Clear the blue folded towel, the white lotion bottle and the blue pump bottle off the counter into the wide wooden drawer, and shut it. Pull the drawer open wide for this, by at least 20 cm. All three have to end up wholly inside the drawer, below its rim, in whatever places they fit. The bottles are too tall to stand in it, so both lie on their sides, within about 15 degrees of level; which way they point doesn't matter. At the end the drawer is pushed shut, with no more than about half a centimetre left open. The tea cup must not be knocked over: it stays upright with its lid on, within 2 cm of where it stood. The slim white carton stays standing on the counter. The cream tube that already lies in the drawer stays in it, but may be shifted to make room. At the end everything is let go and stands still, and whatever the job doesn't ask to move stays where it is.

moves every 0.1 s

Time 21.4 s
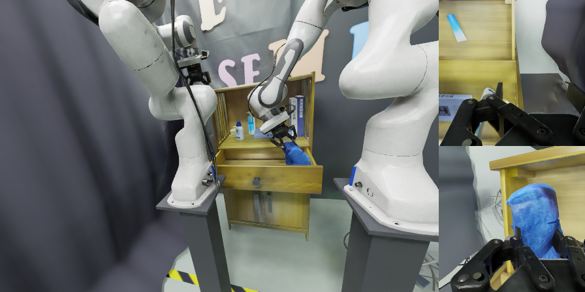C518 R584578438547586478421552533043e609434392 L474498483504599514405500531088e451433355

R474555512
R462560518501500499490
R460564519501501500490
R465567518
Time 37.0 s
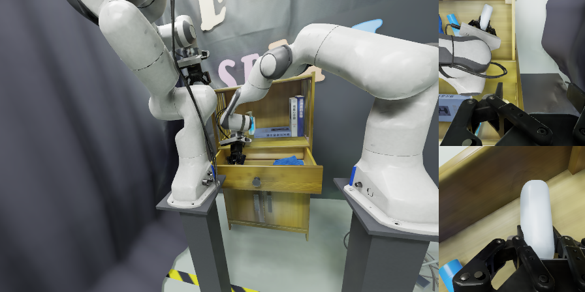C518 R508612457479580444430528566038e568481414 L474498483504599514405500531088e451433355

R485502504498502503490
R487502503498502502490
R488503503497502502490
R489503503498501502490
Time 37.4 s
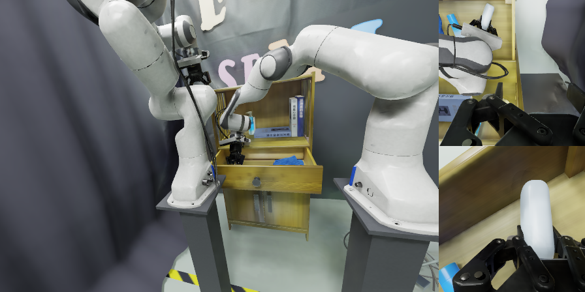C518 R507612457478579443431528566038e567482414 L474498483504599514405500531088e451433355

R492503504
R495502504
R497502503
R499502502
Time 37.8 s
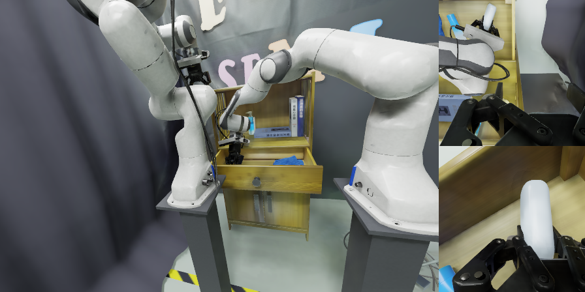C518 R505612458476578442431528566038e568484415 L474498483504599514405500531088e451433355

hold
hold
hold
hold
R501500501501500500536
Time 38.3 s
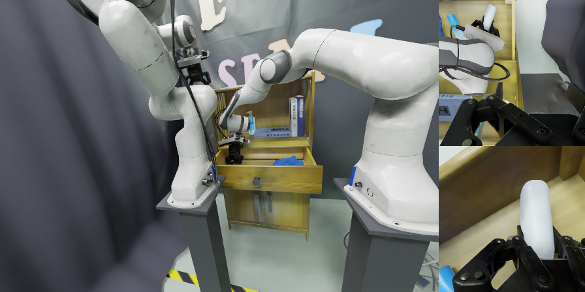C518 R505612458476578442431528566038e567485415 L474498483504599514405500531088e451433355

R501500501501500500536
R503492506501500500536
R505483511502499499528
R508474517505498498518
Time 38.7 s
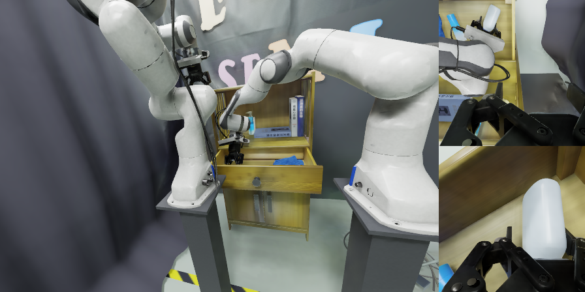C518 R505612459476579443431527567065e568485415 L474498483504599514405500531088e451433355

R512467520508497496509
R515462520512496494500
R516460519516494491500
R517460517523493488500
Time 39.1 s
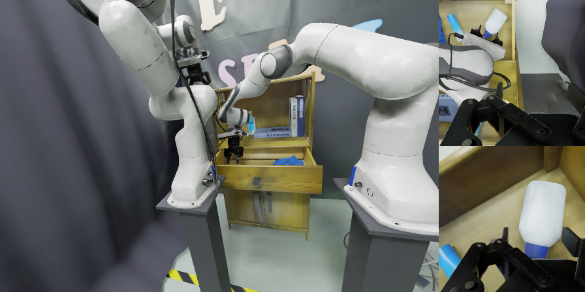C518 R506603469480586453430521568074e567478413 L474498483504599514405500531088e451433355

R517460514528492486500
R520460513531491484500
R523459512532491484500
R528459517532491484500
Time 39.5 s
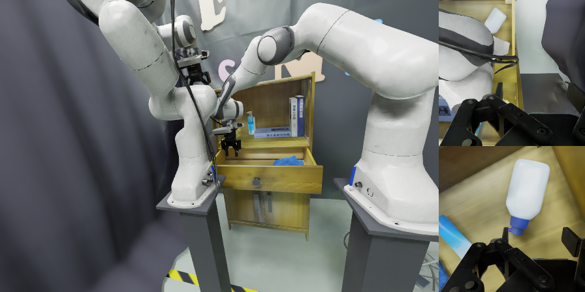C518 R508594478496598481426510567074e562467403 L474498483504599514405500531088e451433355

R533460523532492485500
R537463530530492485500
R540465534529493486500
R543467544528493486500
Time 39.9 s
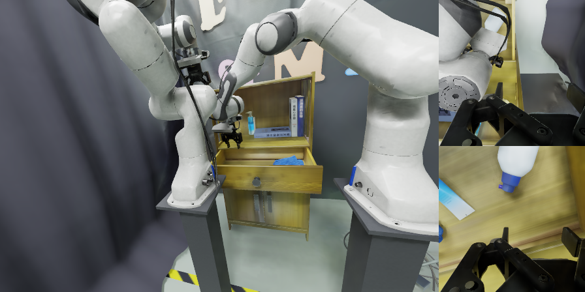C518 R514585491511598514422500563074e558460393 L474498483504599514405500531088e451433355

R545468552528493486500
R548469560529493485500
R549470566529492485500
R549474569530491483500e480521493
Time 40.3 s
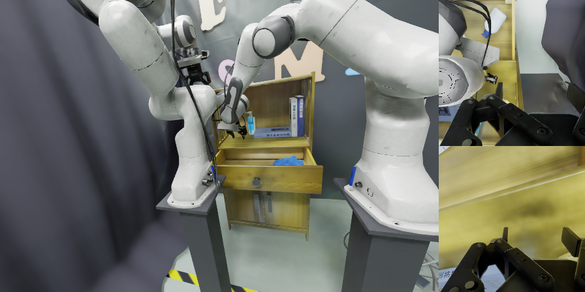C518 R527575510522587543417493556074e554461389 L474498483504599514405500531088e451433355

R548476570530491482500
R547478569530490481500
R545477568530490480500
R544478570531489479500
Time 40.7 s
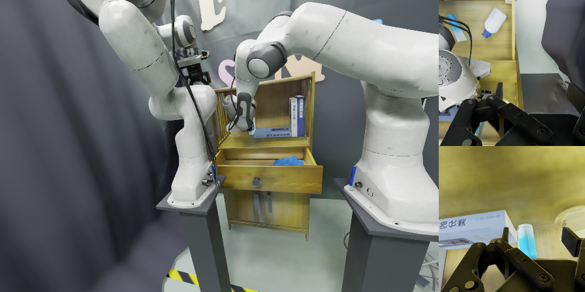C518 R541568530531566569412493547074e547473389 L474498483504599514405500531088e451433355

R542478574531489478500
R536486570526490481500
R530493567520491484500
R519497547513493489500
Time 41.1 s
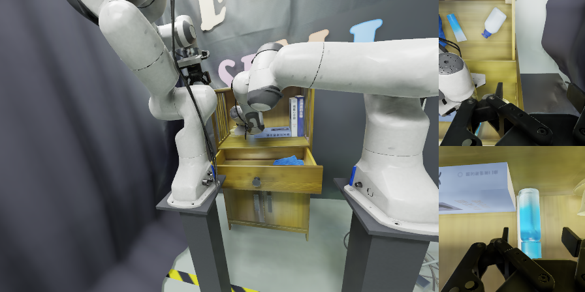C518 R551565548534542584408498539074e542494391 L474498483504599514405500531088e451433355

R512496531508495493500
R507492518504497496500
R505487511503499498500
R506485509
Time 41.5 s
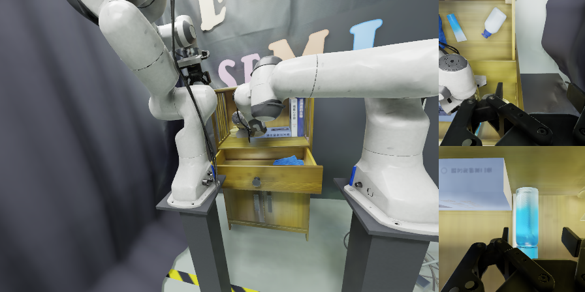C518 R551567552533538587406500535074e543502394 L474498483504599514405500531088e451433355

R509485508
R511488506
R509494504
R505499501
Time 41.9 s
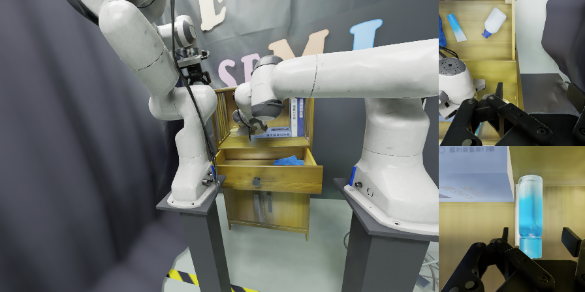C518 R554563554534535587407500536074e543501394 L474498483504599514405500531088e451433355

hold
R499501498
R498501498
R499501498
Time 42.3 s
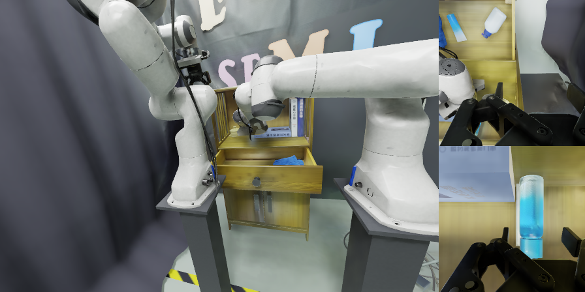C518 R554564555533536587406500535074e544501395 L474498483504599514405500531088e451433355

R499501498
hold
hold
hold
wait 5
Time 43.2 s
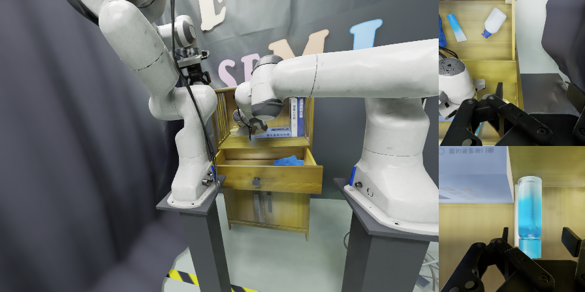C518 R553564554533536587406500535074e544501395 L474498483504599514405500531088e451433355

R502500499
R502500499
R502500499
R505501509499500500500
R508503519
R510505529498499500500
R510506537
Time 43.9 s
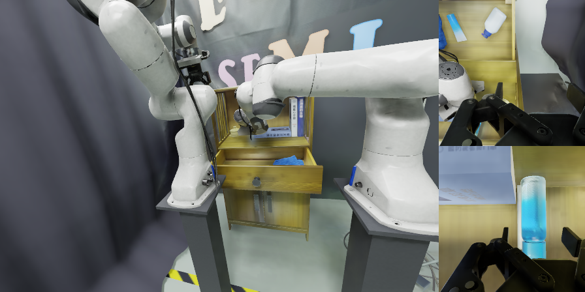C518 R556565557533537587407499536074e546501398 L474498483504599514405500531088e451433355

R508507539
R506508538498499499500
R503509533
R500510527
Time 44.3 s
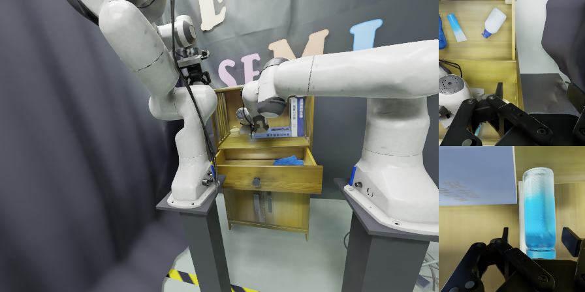C518 R560566566532539586407497536074e553502407 L474498483504599514405500531088e451433355

R498508519499498497500
R496508512499498497500
R496509507499499496500
R497510505499499496500
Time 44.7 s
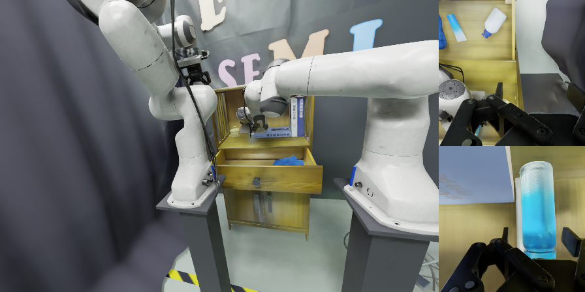C518 R560565569531539587407497535074e557502409 L474498483504599514405500531088e451433355

R497510504499499496500
R499509504500499496500
R500508504500499497500
R500507503
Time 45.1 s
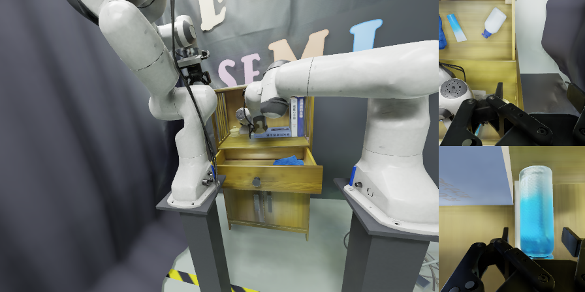C518 R559567570532539586406499535074e557504410 L474498483504599514405500531088e451433355

R500504503
hold
R500497501
R500496500
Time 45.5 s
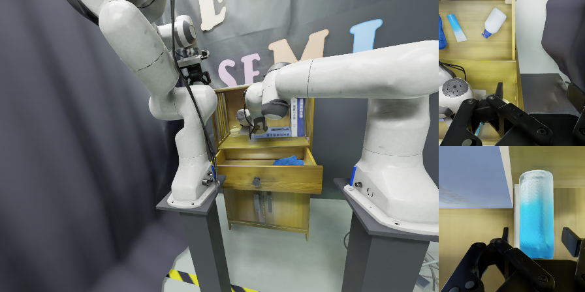C518 R559569570532539587406500534074e558505411 L474498483504599514405500531088e451433355

R500497499
hold
hold
R500500498
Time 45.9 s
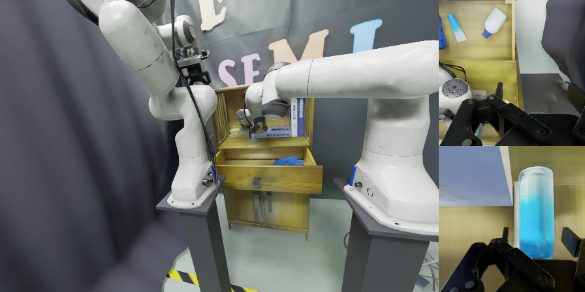C518 R559568571532538587406500534074e558505411 L474498483504599514405500531088e451433355

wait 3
R501500498
R501500498
R501500499
hold
hold
R501500499500500500460
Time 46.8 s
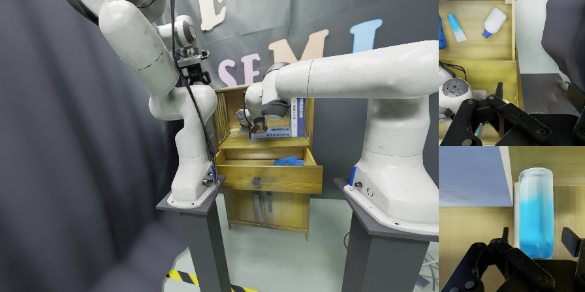C518 R559568570532538587406500534074e558505410 L474498483504599514405500531088e451433355

R500500499500500500460
R500500500500500500460
R499500500500500500460
R500500500500500500460
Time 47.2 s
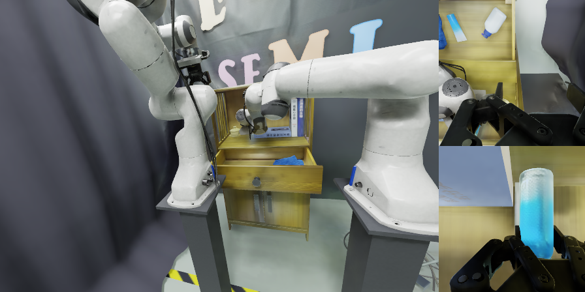C518 R559568570532538587406500535045e557505410 L474498483504599514405500531088e451433355

R500500500500500500460
R500500500500500500460
R500500500500500500460
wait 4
R498494495499500501490
R495489490498500501490
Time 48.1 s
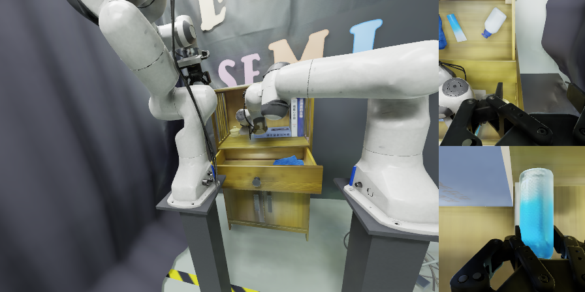C518 R559568570532538587406500535044e557505410 L474498483504599514405500531088e451433355

R491486482496501501490
R488483475494500502490
R484482465492500503490
R482483458490500503490
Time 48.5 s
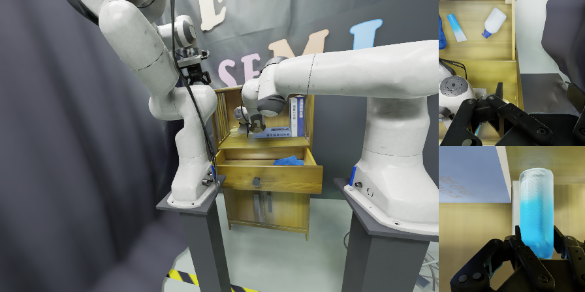C518 R555564565532541585406501535044e553499405 L474498483504599514405500531088e451433355

R478484446487500504490
R475486437485500504490
R471487426482500504490
R468487417480501504490
